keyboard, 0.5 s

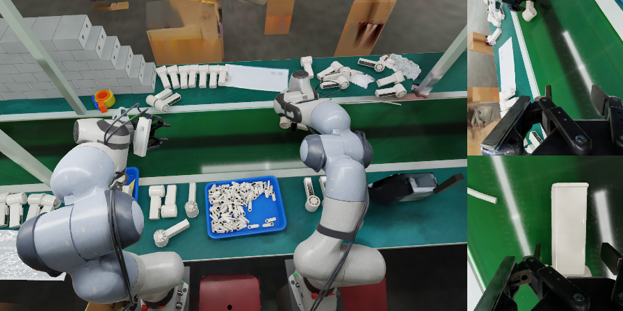R 308 1172 899, 10 100 -1, -18 0 -98, 78. L -278 914 663, 63 64 44, -24 70 -67, 55. Camera 1192, -1 86 52, 100 1 0

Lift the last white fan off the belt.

R> r1 x73
